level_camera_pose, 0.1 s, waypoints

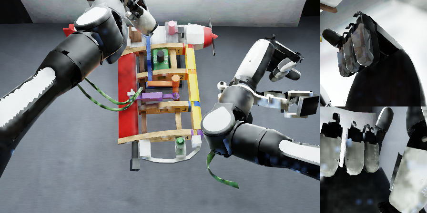R 279 634 358, 66 74 7, -7 15 -99, 22, tips 38 96 69, 40 50 74, 25 72 4, 40 72 -9, 54 69 -26. L -22 592 486, 83 51 23, -30 7 95, 17, tips 31 -90 67, 31 -49 67, 17 -69 6, 31 -69 -8, 46 -70 -20. Camera 745, 0 90 44, 100 0 0
R570658340566574507493515401022t500500500i500500500m500500500r500500500l500500500 L495648372583551523470507595017t500500500i500500500m500500500r500500500l500500500

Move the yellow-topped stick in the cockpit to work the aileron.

R570658340567574507494515401028i500502499 L495648372583551524469506595016i500499500
